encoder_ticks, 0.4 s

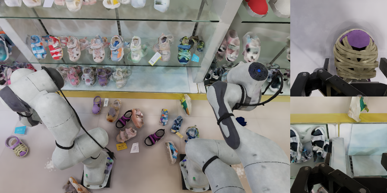R joints -3 -63 -8 -161 -3 127 -8, 347 -364 405, 48 0 -87, 1 100 0, 88. L joints 34 26 20 -133 -26 161 24, 291 750 17, 5 6 -100, -78 63 0, 87. Camera -192 9 1108, 54 1 -84, 3 -100 0
2010,1326,1954,215,2010,3488,1953,88,2430,2347,2270,533,1750,3882,2318,87

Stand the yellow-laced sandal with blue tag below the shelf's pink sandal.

2010,1326,1954,215,2010,3488,1953,88,2430,2347,2270,533,1750,3882,2318,48
